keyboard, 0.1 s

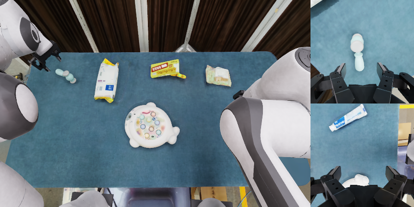R 258 557 148, 2 100 -3, -5 -3 -100, 85. L -478 719 473, -2 100 -1, -57 -2 -82, 60. Camera 856, 0 93 36, 100 -1 0

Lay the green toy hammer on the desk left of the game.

L> a1 f2 w1
